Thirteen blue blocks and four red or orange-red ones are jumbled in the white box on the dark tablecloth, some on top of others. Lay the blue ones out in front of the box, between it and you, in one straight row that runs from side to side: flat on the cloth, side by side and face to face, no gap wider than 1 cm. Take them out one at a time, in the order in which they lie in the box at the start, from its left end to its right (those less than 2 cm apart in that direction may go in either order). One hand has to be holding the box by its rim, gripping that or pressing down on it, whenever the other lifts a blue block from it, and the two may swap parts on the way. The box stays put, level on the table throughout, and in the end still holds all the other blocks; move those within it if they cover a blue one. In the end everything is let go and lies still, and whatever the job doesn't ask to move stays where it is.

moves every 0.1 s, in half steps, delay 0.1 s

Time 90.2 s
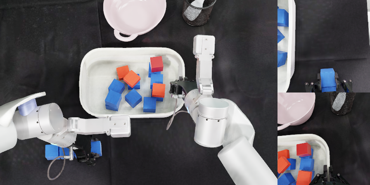C569 R522762360487576564599515503004e578726254 L469771318535594503508500400030e394662277

L500502500500500502514
L500502498
hold
hold
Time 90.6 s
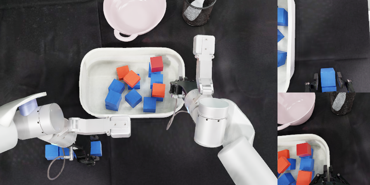C569 R522762360487576564599515503004e578726254 L469771318534594503508500400045e394661277

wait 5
L502462502500506500500
L504422506500512500500
L510408547504524498500
L520414576504534498500
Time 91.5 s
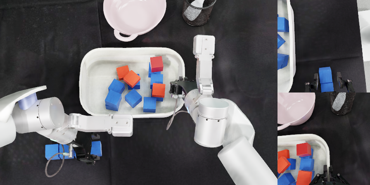C569 R522762360487576564599515503004e578726254 L471760319535594498498498400045e396657279

L525448586504532500500
L524478582504526502500
L521494570502520502500
L516498551502514500500e540516527
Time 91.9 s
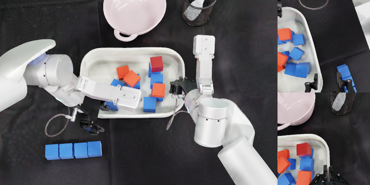C569 R522762360487576564599515503004e578726254 L476753334534594492477500403045e406653287

L513500541502512500500e532518521
L511502535500510500500
L511500533500510500500
L508502527500508500500
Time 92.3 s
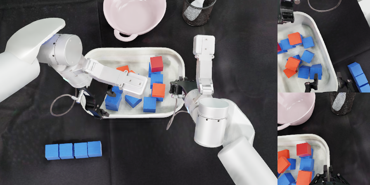C569 R522762360487576564599515503004e578726254 L478753341533594489469500405045e413655291

L506502523500506500500
L505500516500506502500
L503500516
L505500516502504500500
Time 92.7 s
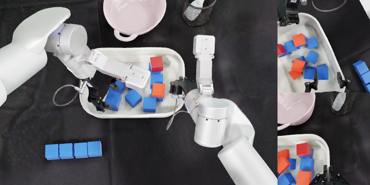C569 R522762360487576564599515503004e578726254 L480753345532594488466500406045e417656294

L503500514500506500500
L503500512
L501502510
hold
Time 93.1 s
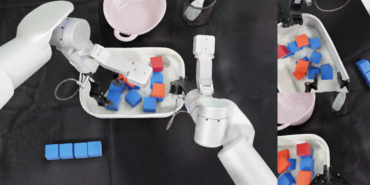C569 R522762360487576564599515503004e578726254 L481753347532594487463500407045e420657295

hold
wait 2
L498510498
L498522496500502500500
L498534498
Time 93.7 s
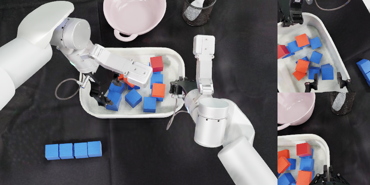C569 R522762360487576564599515503004e578726254 L481755347532594487462500407045e421659295

L498542500
L498534498
L498524498
L500512500500500500460
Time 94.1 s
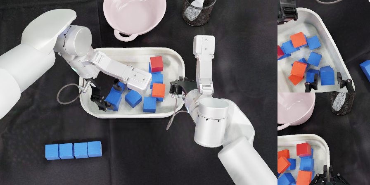C569 R522762360487576564599515503004e578726254 L480761347532594487462500407045e422662295

L500506500500500500460
L498502502502500500468
L498500502502500500472
L498500500500500500472
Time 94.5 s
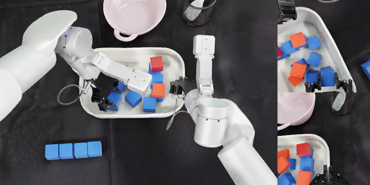C569 R522762360487576564599515503004e578726254 L481761347532594487462500408030e422662295

L496502500500498500472
L496486502
L498470502
L498446504
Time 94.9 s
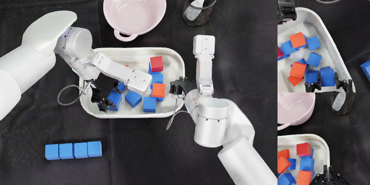C569 R522762360487576564599515503004e578726254 L481759347532594487462500407029e421661295

L498434504
L498456506
L498482504
L496496500
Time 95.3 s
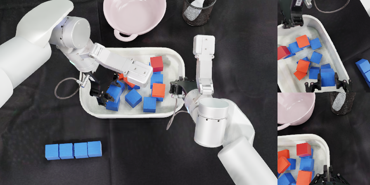C569 R522762360487576564599515503004e578726254 L481751347532594487462500407029e419656294

L496498502
L496498502
L496498502
L496498502
L498498502
L498498502
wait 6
L498500470500490500490
L499500442500478500490
L497498436498480500490
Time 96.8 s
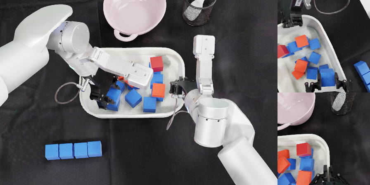C569 R522762360487576564599515503004e578726254 L480751342533594491471501404030e414655292

L499500434498480500490
L499502432500476500490
L499502436500480500490
L499516442500478498490
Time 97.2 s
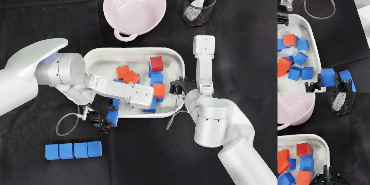C569 R522762360487576564599515503004e578726254 L480752329533594496487500401029e404654286

L499534442500474498490
L496538444498480500490
L499540464498488500490
L499542482498490498490e491540489
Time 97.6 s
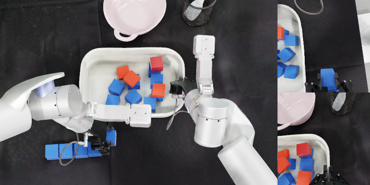C569 R522762360487576564599515503004e578726254 L479758321534594502502501400029e398659281

L497540486498490498490e493540489
L497534490498492500490
L499526492498494500490
L502516496
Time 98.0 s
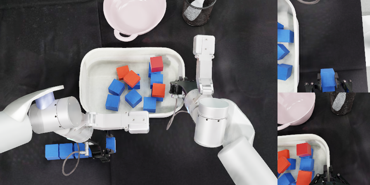C569 R522762360487576564599515503004e578726254 L478765319534594503507500400029e397664280

L502514498
L500514500
L500516498
L500518498
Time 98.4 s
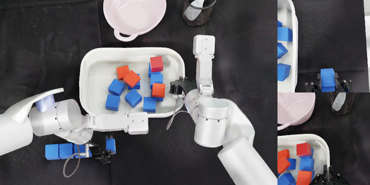C569 R522762360487576564599515503004e578726254 L478767318534594503508500400029e397666280

L502518498
L502514498
L502508498500500500514
L502504498500500500512
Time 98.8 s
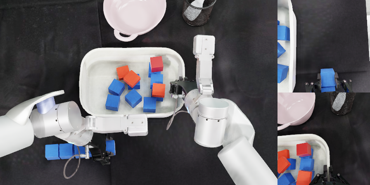C569 R522762360487576564599515503004e578726254 L478770318534594503508500400030e398667280

L502502498500500500509
hold
L502502498
L504502498
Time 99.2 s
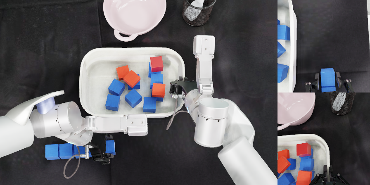C569 R522762360487576564599515503004e578726254 L478770318534594503509500400040e397666280

L504502498
L502502498
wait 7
L502474504500496500500
L502446506500490500500
L501442514502476500500
L499456518502466500500
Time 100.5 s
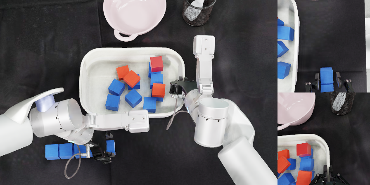C569 R522762360487576564599515503004e578726254 L478763320533594506518500402040e396666278

L501468516500462498500
L503472516500462498500
L502476520500464500500
L502480524500464500500
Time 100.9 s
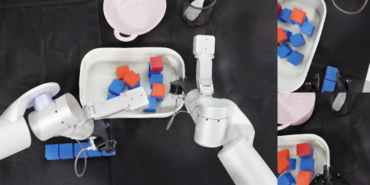C569 R522762360487576564599515503004e578726254 L478757324530594516544501410040e394669276

L504486528498462498500
L506490529498464498500e511512509
L505494533500464500500e517502515
L501494538502464502500
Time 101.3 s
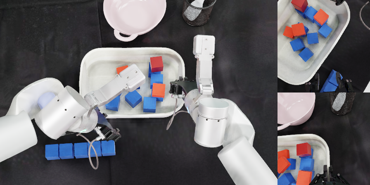C569 R522762360487576564599515503004e578726254 L478754331525594523568500427040e396674276

L503496536500464500500
L505500533500464498500
L505500535500464500500
L503502532500462500500e526502522
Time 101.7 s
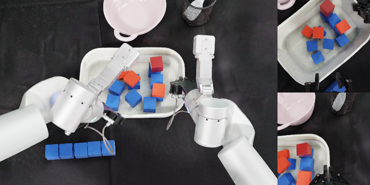C569 R522762360487576564599515503004e578726254 L479754338517594529585500448040e400676280

L505500533500466500500e525500520
L502498528500474500500
L504496524502478500500
L501500512500488500500
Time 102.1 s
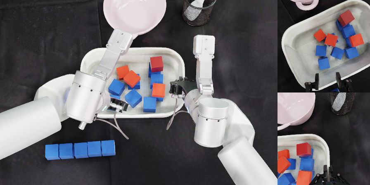C569 R522762360487576564599515503004e578726254 L479754344510594533595501468040e405677283

L504502506498490500500
L501500512500486500500
L505500514500486498500
L503500512500486498500
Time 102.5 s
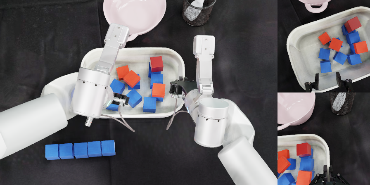C569 R522762360487576564599515503004e578726254 L479754347508594533597500476040e407678284

L501500512500486500500
L502500506500492500500
hold
hold
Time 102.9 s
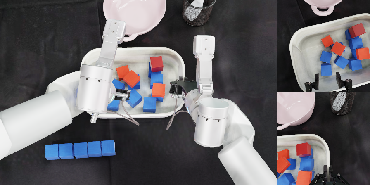C569 R522762360487576564599515503004e578726254 L479754348506594534598500483040e409679285

hold
L500528500
L500556502
L500572496
L500570494
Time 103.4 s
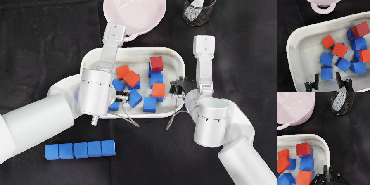C569 R522762360487576564599515503004e578726254 L479762349506594535599500483040e410681285

L500554494
L500538496
L500518498498502500460
L500508498498502500460
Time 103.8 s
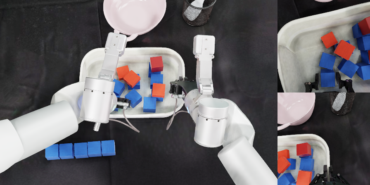C569 R522762360487576564599515503004e578726254 L479770348506594534598500482029e412685284

L500502500500500500472
L500500500500500500472
L500502500500500500472
L500472498
L500444498
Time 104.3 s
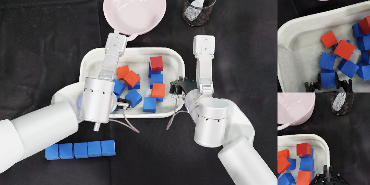C569 R522762360487576564599515503004e578726254 L480769347506594533598500483030e411683284

L500408506
L497390508
L497428510
L497474508
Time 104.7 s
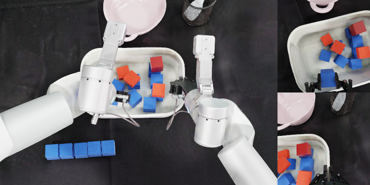C569 R522762360487576564599515503004e578726254 L480752348506594534598500483030e409679285

hold
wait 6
L505498486500516500490
L510500473500532500490
L509500467500536500490
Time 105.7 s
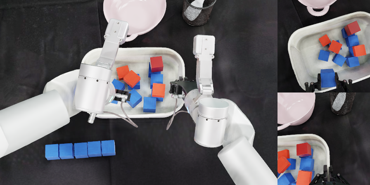C569 R522762360487576564599515503004e578726254 L481752345510594533596500471030e407677284

L509500465500536502490
L509500467500536500490
L511500467500536500490
L507500466500534500490
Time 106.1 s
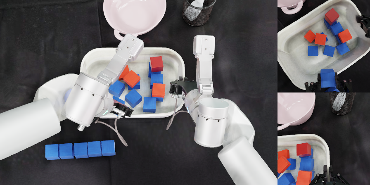C569 R522762360487576564599515503004e578726254 L483752338518594529584500446030e403675282

L511500465500536500490
L509500465500536500490
L509502465500536500490e490470501
L507506466500534500490e492462505
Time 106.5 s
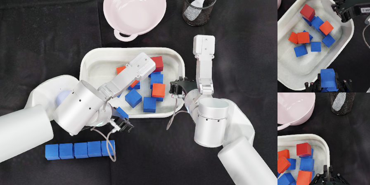C569 R522762360487576564599515503004e578726254 L486753330526594523567500425030e400673280

L504506468500536502490
L506512468500536502490
L506516470500536500490
L504522472500536500490
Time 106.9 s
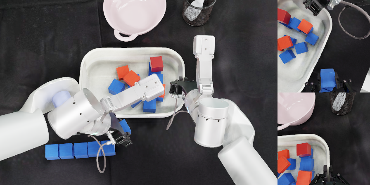C569 R522762360487576564599515503004e578726254 L487755324531594515544500410030e400667281

L502524476500536502490e513466515
L503530482500536502490e519468520
L501532490500536502490
L497536492500528500490
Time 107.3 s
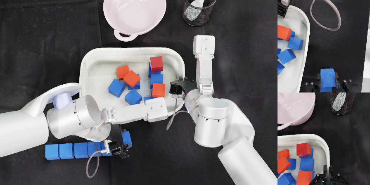C569 R522762360487576564599515503004e578726254 L488761320534594506519500402030e402663284

L496534496500518500490
L496530496500512502490
L500522496500508500490
L502518496
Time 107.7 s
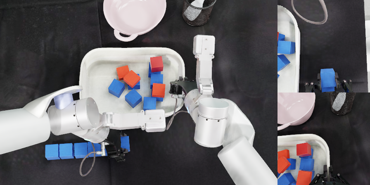C569 R522762360487576564599515503004e578726254 L487766319534594503509501400030e404662286

L500518498
L500518498
L500518498
L502516498
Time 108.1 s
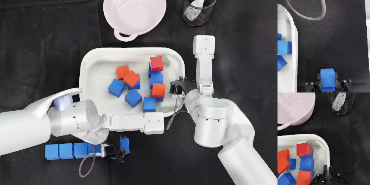C569 R522762360487576564599515503004e578726254 L486769319534594503509500400030e404664286

L502516498
L502510498500502500514
L502504498500500500512
L504502498500500500509
